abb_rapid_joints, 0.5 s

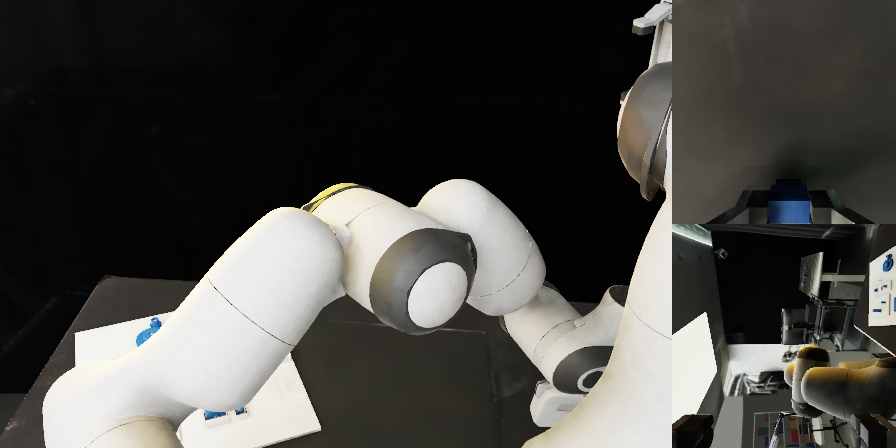R joints 7 6 -44 -95 67 32 17, 401 -310 615, -40 91 -11, 4 -10 -99, 78. L joints -53 50 -10 -93 13 141 -24, 317 -352 28, -1 1 -100, -1 -100 -1, 20. Camera -387 31 880, 84 3 -54, 4 -100 0
T_ROB_R: MoveAbsJ [7.1,5.6,-44.0,-95.1,67.2,32.4,17.4], vmax, fine, tool0;
T_ROB_R: g_MoveTo 78.0;
T_ROB_L: MoveAbsJ [-52.5,49.9,-10.4,-92.8,12.5,141.2,-23.8], vmax, fine, tool0;
T_ROB_L: g_MoveTo 20.1;

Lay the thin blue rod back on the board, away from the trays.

T_ROB_L: MoveAbsJ [-52.2,49.5,-10.8,-93.2,12.0,140.8,-23.8], vmax, fine, tool0;
T_ROB_L: g_MoveTo 36.5;
